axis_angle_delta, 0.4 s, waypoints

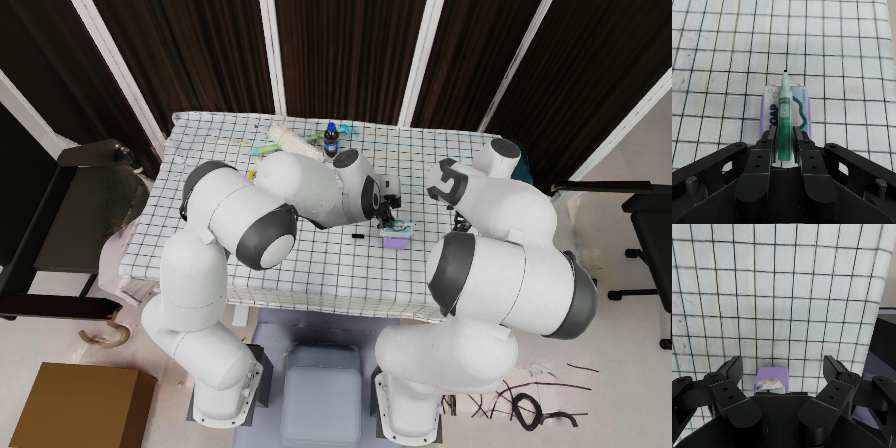R 429 -351 181, 0 9 -100, -100 -3 0, 81. L 449 -177 120, 1 -45 -89, -100 -3 0, 16. Camera -176 -36 1179, 49 2 -87, 8 -100 2

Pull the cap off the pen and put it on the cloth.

right position: 0.0 0.0 0.0; gripper: 8.1
left position: 0.0 0.1 1.1; rotation: 0.42 -0.69 0.59 0.4; gripper: 7.3
